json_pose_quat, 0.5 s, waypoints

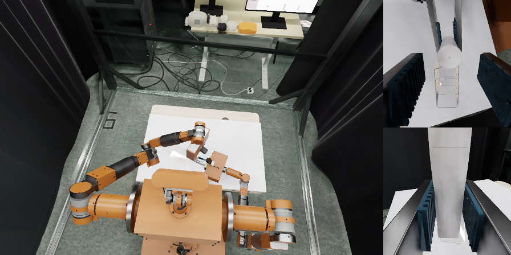R 357 -44 149, 33 94 -5, 95 -33 0, 19. L 359 -41 235, 0 2 -100, -90 43 1, 43. Camera -145 -43 1354, 51 3 -86, 8 -100 1
{"right": {"position": [0.357, -0.044, 0.149], "rotation": [0.402, -0.590, -0.419, -0.561], "gripper": 0.019}, "left": {"position": [0.359, -0.041, 0.235], "rotation": [0.005, -0.536, 0.844, 0.006], "gripper": 0.043}}

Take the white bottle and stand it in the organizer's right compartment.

{"right": {"gripper": 0.017}, "left": {"position": [0.360, -0.043, 0.195], "rotation": [0.004, -0.534, 0.845, 0.005], "gripper": 0.038}}
